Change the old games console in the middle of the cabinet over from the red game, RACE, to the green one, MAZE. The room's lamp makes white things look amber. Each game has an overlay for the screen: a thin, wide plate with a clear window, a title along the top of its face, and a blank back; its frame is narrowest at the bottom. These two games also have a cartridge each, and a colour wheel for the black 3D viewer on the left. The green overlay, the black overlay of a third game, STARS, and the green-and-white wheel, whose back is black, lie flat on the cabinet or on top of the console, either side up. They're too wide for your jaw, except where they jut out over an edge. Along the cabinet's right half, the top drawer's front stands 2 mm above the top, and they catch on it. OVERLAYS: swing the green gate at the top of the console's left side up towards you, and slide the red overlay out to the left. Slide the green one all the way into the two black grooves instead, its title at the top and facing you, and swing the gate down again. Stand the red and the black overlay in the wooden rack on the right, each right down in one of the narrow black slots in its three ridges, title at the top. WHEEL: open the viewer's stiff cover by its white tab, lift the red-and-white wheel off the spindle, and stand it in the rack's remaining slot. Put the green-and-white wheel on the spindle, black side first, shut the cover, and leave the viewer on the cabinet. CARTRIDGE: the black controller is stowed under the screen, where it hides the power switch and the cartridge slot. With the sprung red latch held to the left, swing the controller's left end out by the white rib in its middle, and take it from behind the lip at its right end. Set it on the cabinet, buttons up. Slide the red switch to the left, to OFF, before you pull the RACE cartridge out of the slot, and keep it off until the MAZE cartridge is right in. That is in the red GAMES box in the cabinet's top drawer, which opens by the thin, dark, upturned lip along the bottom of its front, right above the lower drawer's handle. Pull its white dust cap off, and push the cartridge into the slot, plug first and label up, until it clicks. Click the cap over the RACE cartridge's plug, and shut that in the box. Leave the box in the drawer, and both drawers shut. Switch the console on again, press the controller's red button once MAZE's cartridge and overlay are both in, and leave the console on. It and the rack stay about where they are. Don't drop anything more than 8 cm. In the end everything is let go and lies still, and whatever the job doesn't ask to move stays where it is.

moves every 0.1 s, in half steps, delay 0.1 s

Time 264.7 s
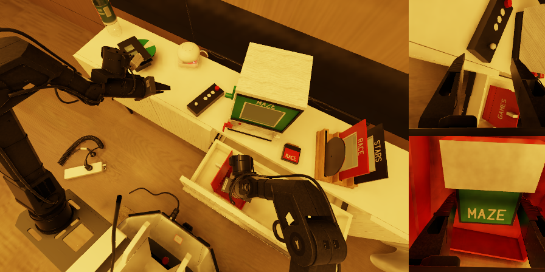C567 R527688270501600509592503461056 L470634343570563533570430485044

R496444505 L531494467481498496500
R498434508 L529492471483498497500
R500426500 L530494466476496497500
R500430500 L528492467479498497500
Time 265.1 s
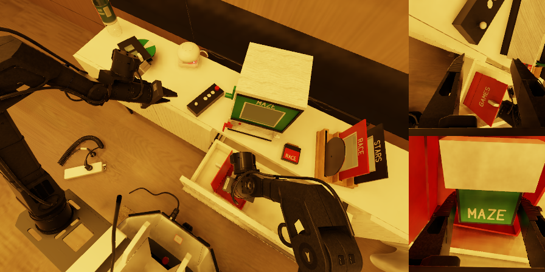C567 R528677269501600507592502461056 L476634336570567524569427500044

R502426503 L528492470480498499500
R506422498 L528494467477498498500
R508418497 L530494466477498498500
R519420511514502496490 L530494468476498499500
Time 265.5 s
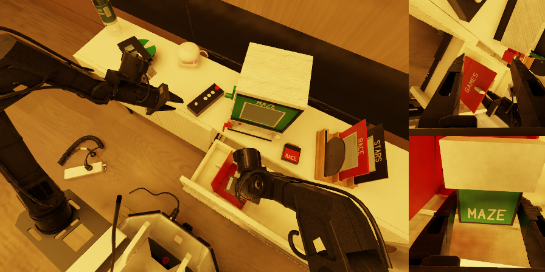C567 R529665267501600507592502461056 L481633329570570515568428514044

R533424524521504491490 L530494466476498499500
R537428526523506492490 L530494468477498498500
R539432527524506489490 L530496466476498499500
R545434528526504488490 L530496466474498500500
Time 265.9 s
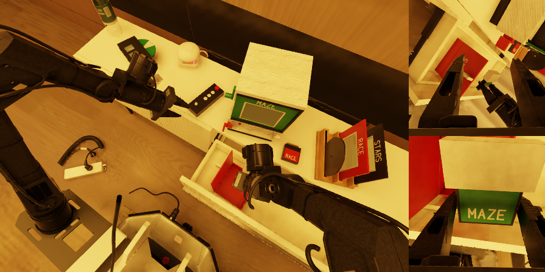C567 R536652272508598520591501459056 L486632323570571505567432528044

R542436527524504489490 L528496467477498501500
R544434526523506487490 L528494467477498501500
R543432529524506486490 L528494467475498502500
R541436526526506488490 L528494470475498502500
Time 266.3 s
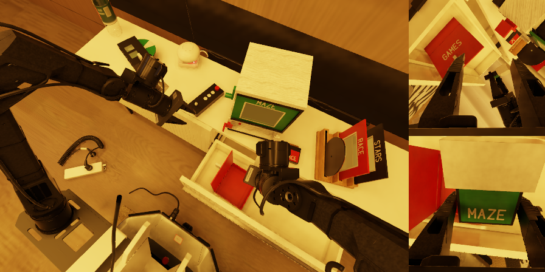C567 R544641277517593534590499457056 L490631316569572494567439542044

R541434526524506486490 L527496468475498502500
R542432523523504485490 L527496468475498502500
R538432525524504486490 L527496468478498503500
R540430524523506487490 L525494469478498503500
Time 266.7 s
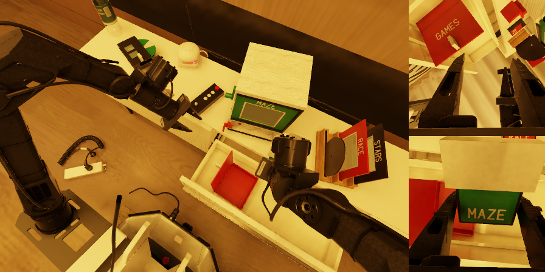C567 R551630281527584547589497455056 L495631310568571483567448553044

R540428524523506487490 L525494469476498504500
R541428526524506486490 L525496469476498504500
R540424528526506485490 L525496469476498504500
R540422524523506485490 L525496469476498507500
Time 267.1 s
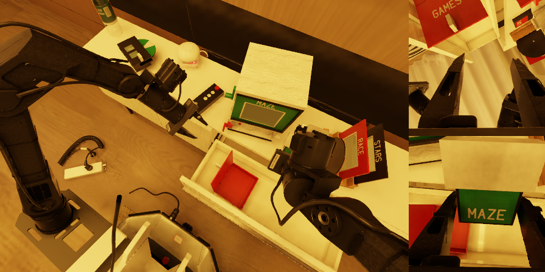C567 R559618285536574556587494452056 L499630304567570473567460563044

R537426523522506486490 L525496472476498507500
R537424523524506486490 L525496469477498505500
R539424522523506485490 L523496470476498507500
R538424521522506486490 L523496470477498505500
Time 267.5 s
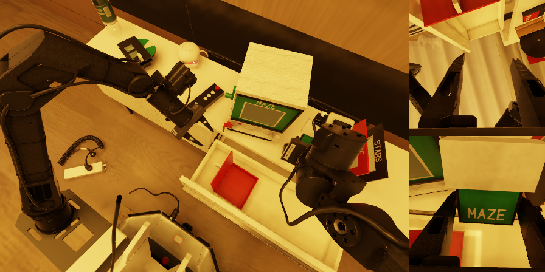C567 R565605289545562564585490449056 L503629298564567463567476571044

R536424522522506486490 L523498473477498505500
R537422523522506486490 L521498470476498507500
R536424522522506486490 L522498471477498508500
R538424521522506483490 L521498470477500508500
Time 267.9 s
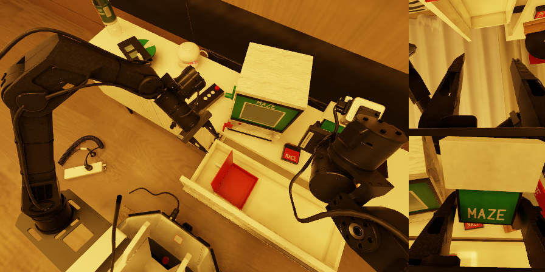C567 R571594293552551569583488446056 L507629294562564455565489575044

R538424521522506483490 L521498470477498508500
R535430520520506487490 L518500473478498510500
R522456512512504492490 L521498470474500512500
R509480506506502498490 L525498465468498514500
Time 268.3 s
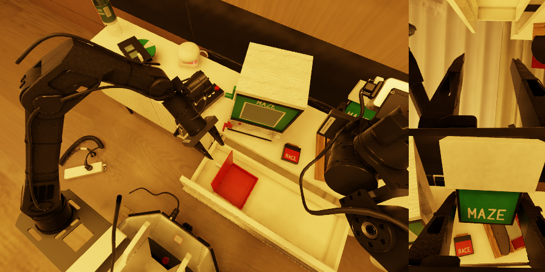C567 R577582296558536573580486442056 L510628288559560445564507576044

R501494502 L518500476481498508500
R501496502 L515502478486500507500
R501496502 L516498477481498510500
R501494502 L518498476479500509500
